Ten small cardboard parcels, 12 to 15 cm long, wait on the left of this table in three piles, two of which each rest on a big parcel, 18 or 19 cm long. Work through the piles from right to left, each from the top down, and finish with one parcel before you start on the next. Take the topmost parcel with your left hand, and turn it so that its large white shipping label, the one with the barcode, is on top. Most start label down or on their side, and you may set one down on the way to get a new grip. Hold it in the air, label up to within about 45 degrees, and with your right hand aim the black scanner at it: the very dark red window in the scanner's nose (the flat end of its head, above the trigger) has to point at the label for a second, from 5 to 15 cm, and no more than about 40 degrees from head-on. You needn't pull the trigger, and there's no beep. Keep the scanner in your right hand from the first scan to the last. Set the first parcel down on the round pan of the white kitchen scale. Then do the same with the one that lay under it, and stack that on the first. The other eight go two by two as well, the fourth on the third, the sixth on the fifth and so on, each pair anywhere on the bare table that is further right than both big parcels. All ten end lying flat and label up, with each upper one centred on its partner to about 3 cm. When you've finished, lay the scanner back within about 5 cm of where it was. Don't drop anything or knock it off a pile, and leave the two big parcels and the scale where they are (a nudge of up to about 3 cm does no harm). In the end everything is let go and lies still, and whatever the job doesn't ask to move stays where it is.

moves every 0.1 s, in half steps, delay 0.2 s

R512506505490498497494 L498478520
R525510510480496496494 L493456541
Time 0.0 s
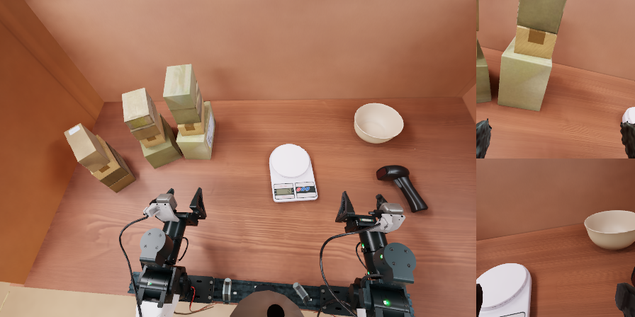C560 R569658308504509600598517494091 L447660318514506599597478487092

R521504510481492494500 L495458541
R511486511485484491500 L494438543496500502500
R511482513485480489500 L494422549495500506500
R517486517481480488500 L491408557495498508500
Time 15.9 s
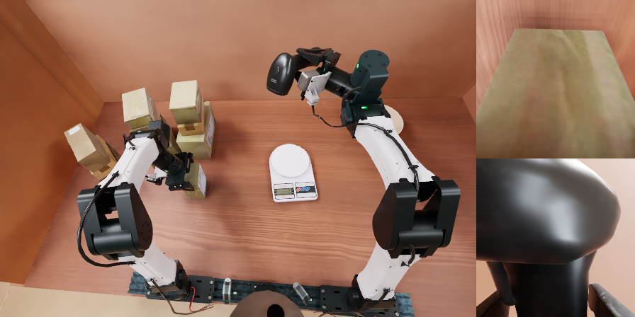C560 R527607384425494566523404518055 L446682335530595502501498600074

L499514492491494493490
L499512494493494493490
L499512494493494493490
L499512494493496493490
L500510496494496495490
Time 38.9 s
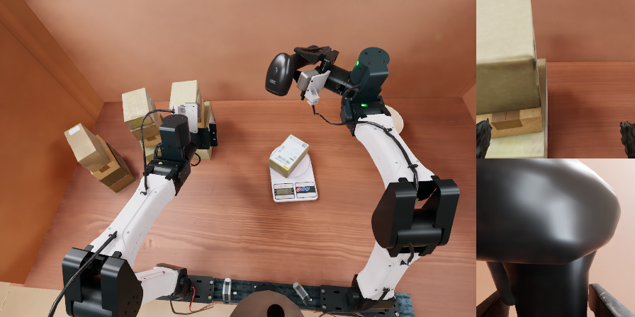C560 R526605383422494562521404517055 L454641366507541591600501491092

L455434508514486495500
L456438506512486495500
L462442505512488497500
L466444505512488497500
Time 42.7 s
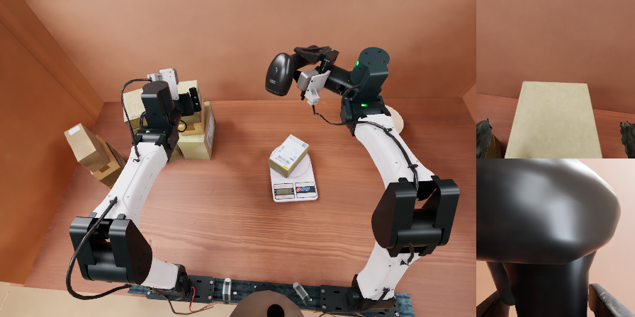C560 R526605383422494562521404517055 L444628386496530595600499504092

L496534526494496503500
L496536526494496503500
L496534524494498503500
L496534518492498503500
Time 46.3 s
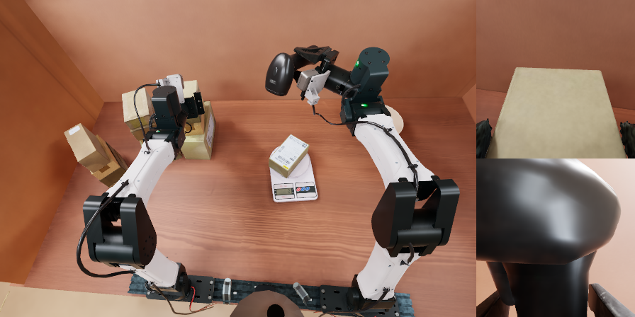C560 R526605383422494562521404517055 L443638390494532595600501506092

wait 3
L500528500
L498558500
L498572498
L500556498492500501500
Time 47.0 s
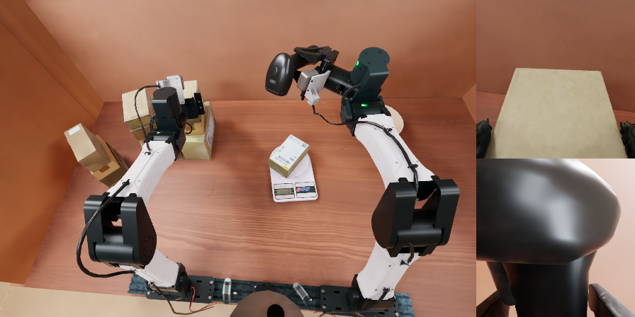C560 R526605383422494562521404517055 L443640390494529596600500506092

L500526500
hold
hold
hold
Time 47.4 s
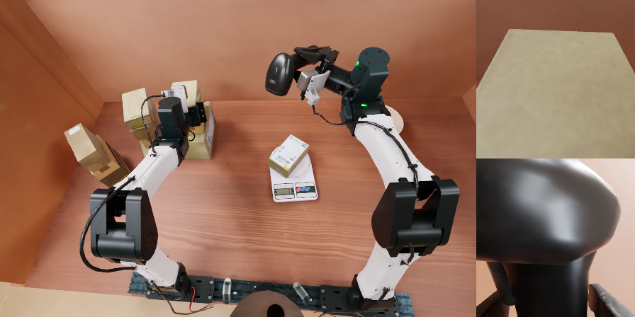C560 R526605383422494562521404517055 L443648390494532594600501506092

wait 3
L500498502500500500474
L500496502500500500474
L500496502500500500485
L500496502502500500488
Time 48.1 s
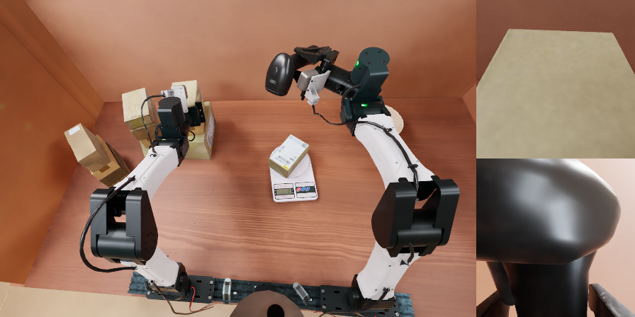C560 R526605383422494562521404517055 L443648390494532594600501506079

L500496502502500500488
L500498502500500500488
L500462502508500499490
L500428502514500499490
L500408496504496496490
L499394490492494495490
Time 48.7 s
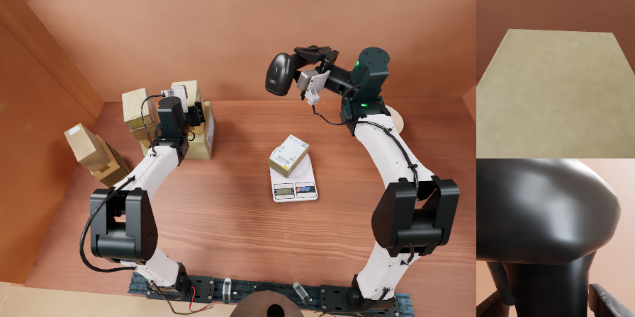C560 R526605383422494562521404517055 L443647390494533594600501506079

L498390472485490489490
L499388460485488485490
L499402440481486484490
L500410428481484484490
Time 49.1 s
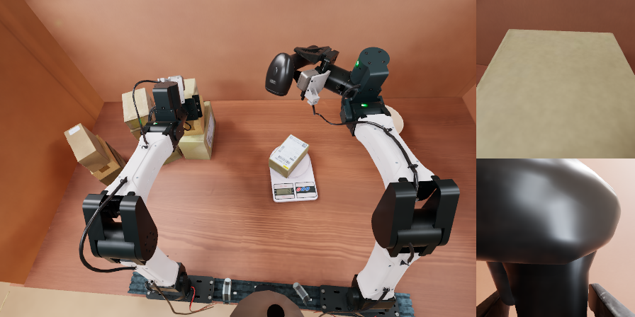C560 R526605383422494562521404517055 L442640385491555583600501510079

L499422420485484483490
L499434416487484483490
L501442436493486487490
L503454438493488487490
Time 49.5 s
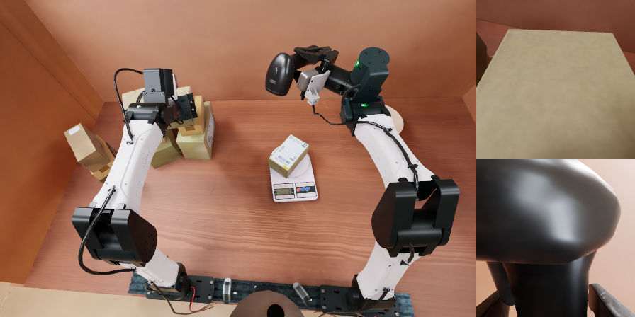C560 R526605383422494562521404517055 L440637373489571569599499516079

L502468430489488485490
L502474428489488487490
L504478429491490485490
L504484427491490485490
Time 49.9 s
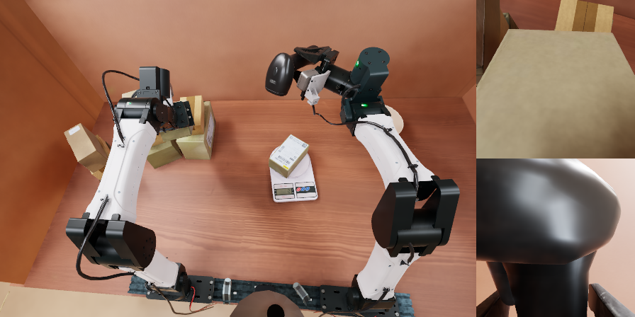C560 R526605383422494562521404517055 L440638360489583555597499522079

L502492428489490485490
L498510426485490485490
L496530424481490486490
L496542424477490484490
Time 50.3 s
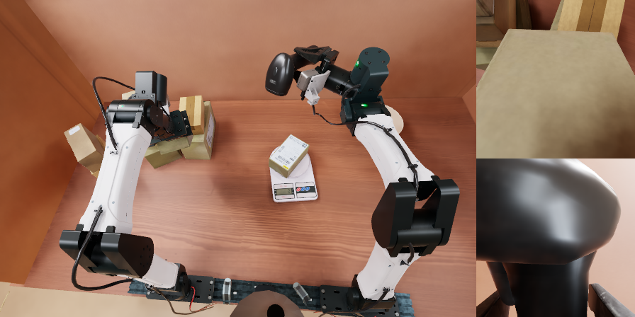C560 R526605383422494562521404517055 L439638350490588547597497526079

L494546426477490484490
L494550428477490486490
L494552428477490486490
L500532448487492487490
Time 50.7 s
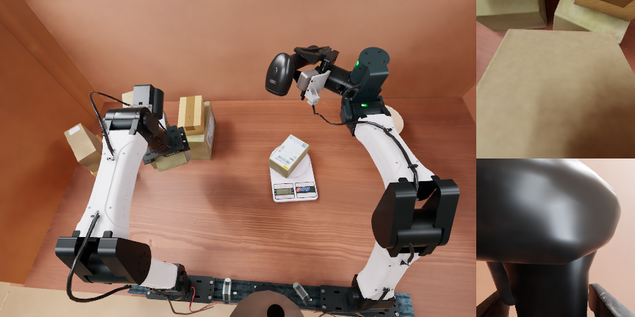C560 R526605383422494562521404517055 L436649337493595529595497531079

L496534450487494487490
L493540444483494487490
L490554435477492488490
L498538450483496489490
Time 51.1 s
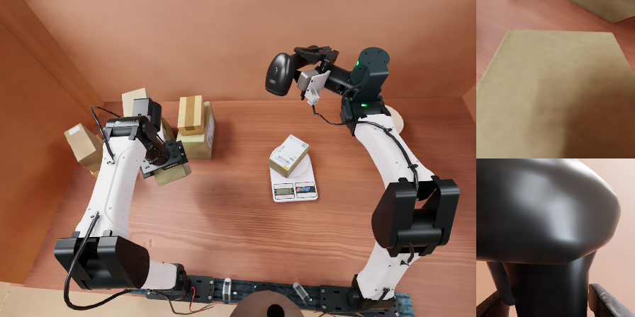C560 R526605383422494562521404517055 L434657330497598517593497536079

L496540452483498489490
L492546451481498488490
L487558443475498488490
L487562441471498486490
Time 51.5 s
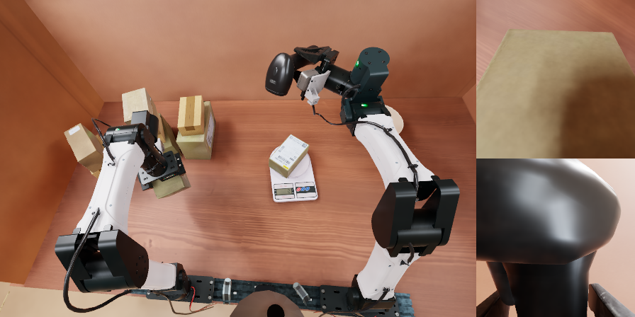C560 R526605383422494562521404517055 L431664323501600505592497540079

L487568441465498485490
L490558453469498487490
L494554456465498485490
L497548460465498485490
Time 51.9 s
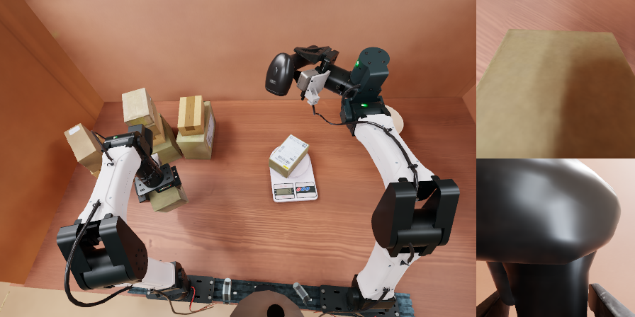C560 R526605383422494562521404517055 L428673316505599490591499542079

L499538468471498486490
L504534480483500489490
L507530485491500493490
L509534487494500495490
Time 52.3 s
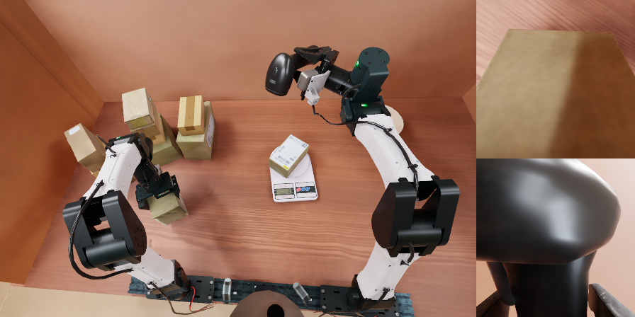C560 R526605383422494562521404517055 L426679312511596475590501543079

L509534487494498495490
L507528487494498495490
L507526487494498495490
L507526487494498495490
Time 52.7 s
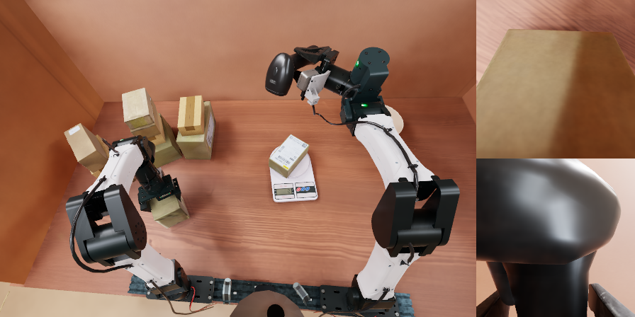C560 R526605383422494562521404517055 L426683311511595472590502543079

L509526487494498495490
L509522487494498495490
L509516487496498496490
L507512489
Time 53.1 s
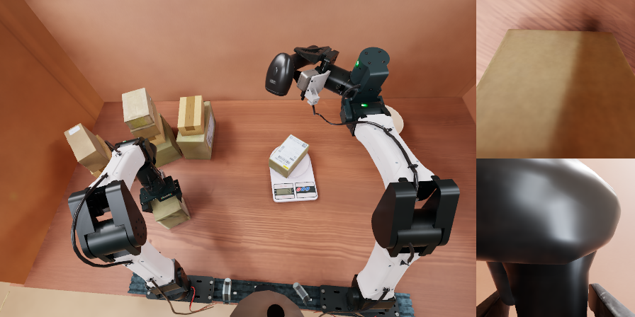C560 R526605383422494562521404517055 L426686312512595471590502543079

L507508489
L509508489
L507508489
L509508487
L507506491
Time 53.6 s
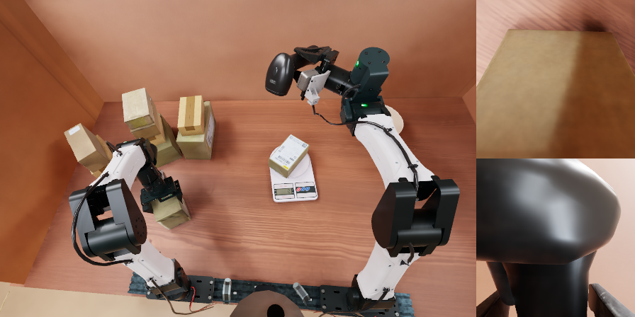C560 R526605383422494562521404517055 L426687311512595471590502543079

L506502496
hold
hold
L502498500500500498514
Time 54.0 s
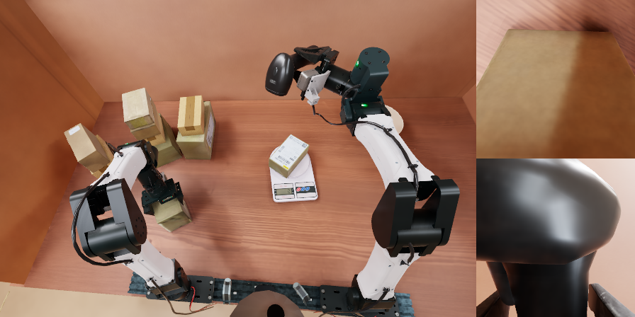C560 R526605383422494562521404517055 L427688310513594470590501543079

L502498500500500500514
L502498500500500500510
hold
hold
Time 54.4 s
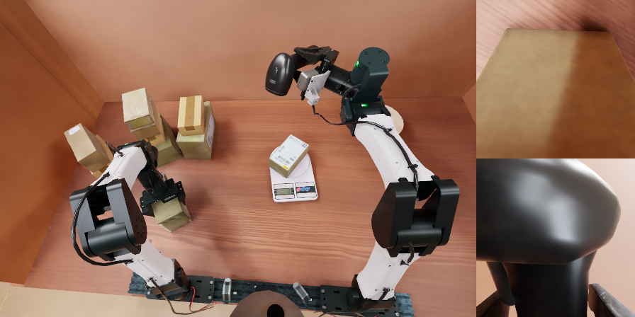C560 R526605383422494562521404517055 L427688310514594470590501544092

hold
L498478500510500505500
L498456502521500510500
L496430504534500517500
L495414506542500522500
L496414502536502527500
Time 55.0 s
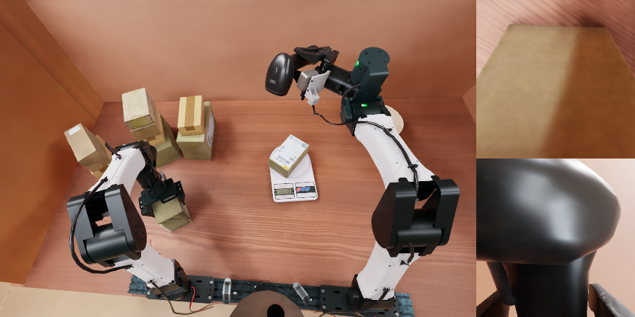C560 R526605383422494562521404517055 L427680311510598482590499545092

L496418500529502530500
L508434499509504535500
L519440508496506543500
L509458515493546531500
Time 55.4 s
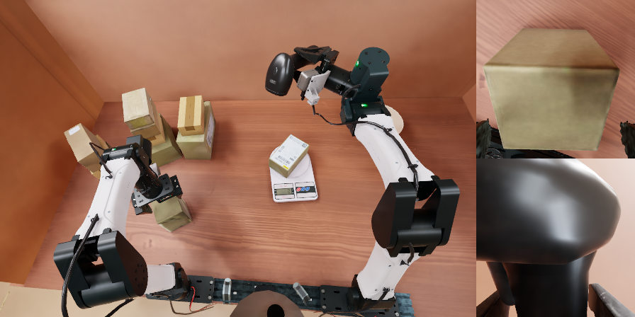C560 R526605383422494562521404517055 L430669309497600492591506540092

L494478519491584517500
L483490513486616505500
L487490513482638498500
L491490513479650494500
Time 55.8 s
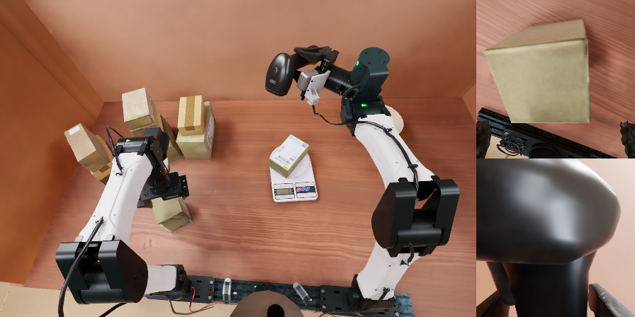C560 R526605383422494562521404517055 L432666310488599491598513513092

L493490513479656492500
L495490512479658490500
L495490512477660490500
L493492511478618502500
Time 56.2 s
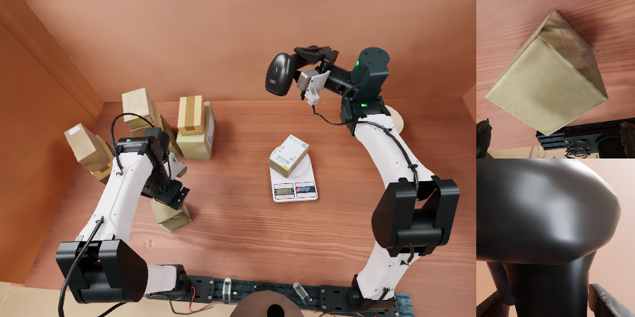C560 R526605383422494562521404517055 L431666310488599490583504445092

L489494509479574514500
L487500509480540528500
L483506510481520538500
L483508511487512535500
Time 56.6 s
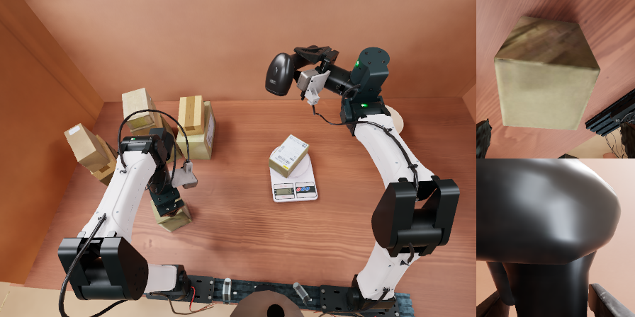C560 R526605383422494562521404517055 L430666309481597484550496413092

L483508513494504529500
L485508511498502522500
L489512509496502518500
L491516507496502518500
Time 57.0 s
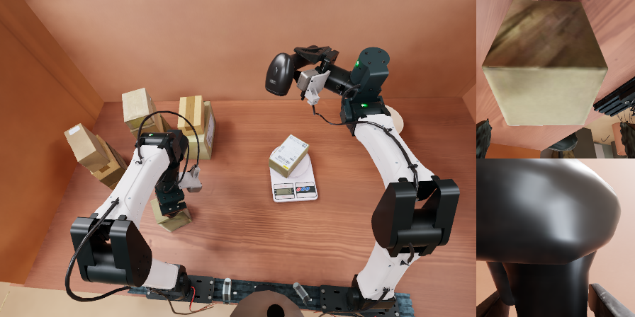C560 R526605383422494562521404517055 L429668309467592479546496411092

L492518505493502517500
L492512505497502514500
L492508505499502510500
L494504504499502508500
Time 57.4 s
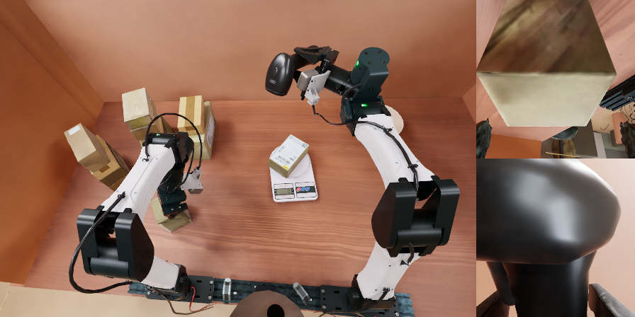C560 R526605383422494562521404517055 L428670309462590476546496411092

L496504504499502506500
L497504506
L497504506
L496502504
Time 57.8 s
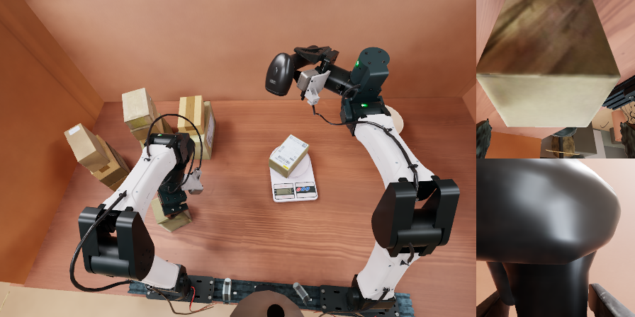C560 R526605383422494562521404517055 L428670309461589476546496411092

L498502504
hold
hold
hold
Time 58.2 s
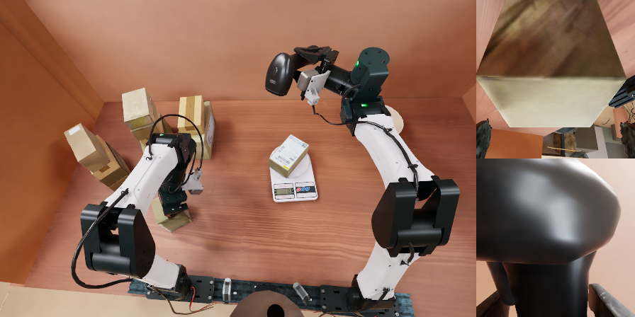C560 R526605383422494562521404517055 L428671310459588476545497411092

hold
hold
L500470504
L501442508
L497446510511500487500
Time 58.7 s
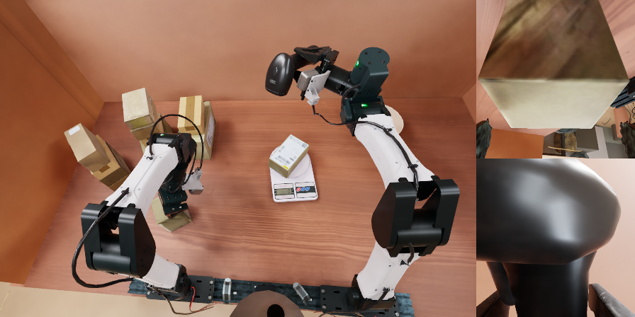C560 R526605383422494562521404517055 L428670310459588476545496411092

L493470511520500474500
L490486499521502464500
L489486489522504458500
L494494482518506456500
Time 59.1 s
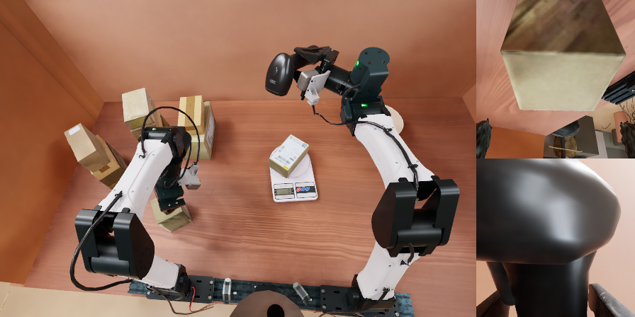C560 R526605383422494562521404517055 L426665312465592482547500411092

L498498482518508454500
L501500484520510452500
L501498484522512450500
L509496489521468464500
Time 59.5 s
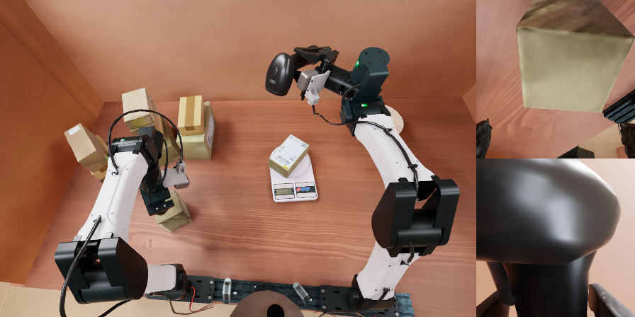C560 R526605383422494562521404517055 L422665310487599493549500413092

L518496494518424476500
L520496498515384485500
L512496497513360491500
L508494497511348493500
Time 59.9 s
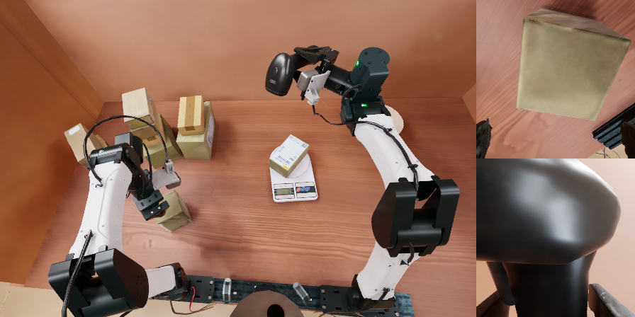C560 R526605383422494562521404517055 L423665309497600498575501434092

L506494497511342493500
L506492497512338495500
L504492498512336495500
L504492498510336495500
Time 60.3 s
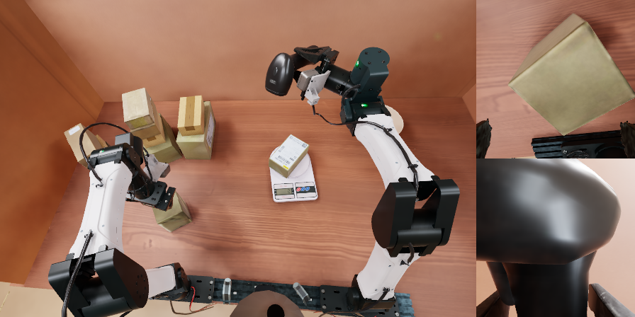C560 R526605383422494562521404517055 L424665309497600499600503503092

L504492496510336495500
L504492498510336495500
L502492498510336497500
L502492496510336497500
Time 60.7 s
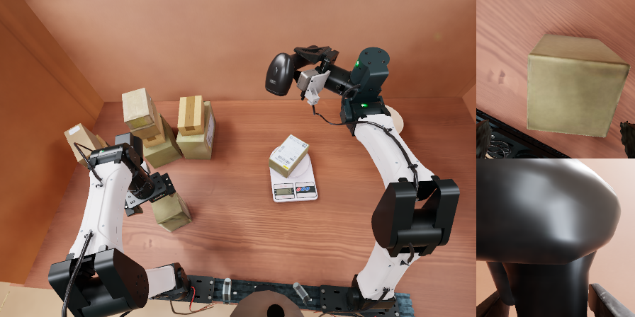C560 R526605383422494562521404517055 L424665309496600499576504565092

L502492496510336497500
L502492496510336497500
L502492496510336497500
L502494496511380485500
